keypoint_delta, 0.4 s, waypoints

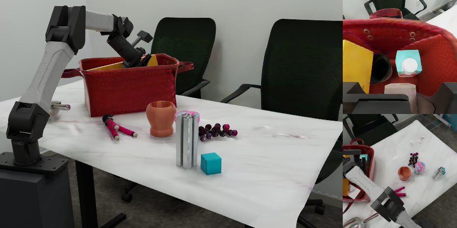R -124 333 1368, 61 75 26, 36 3 -93, 57. Camera 432, 0 32 95, 100 1 0

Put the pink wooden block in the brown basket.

R504521503513505458484502534
